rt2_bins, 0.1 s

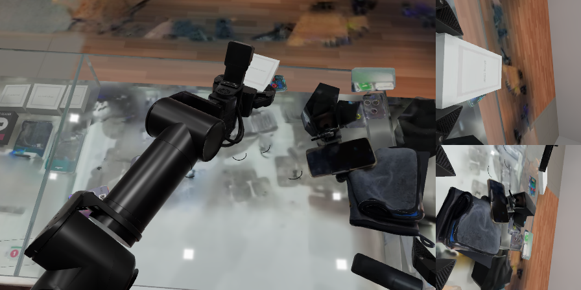R 372 -344 177, 79 18 -58, 25 -97 3, 103. L 745 -14 99, 78 -25 -57, -30 -96 2, 91. Camera 164 27 804, 49 3 -87, 7 -100 0

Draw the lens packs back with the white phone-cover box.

0 128 128 128 128 128 128 0 128 132 123 132 127 128 129
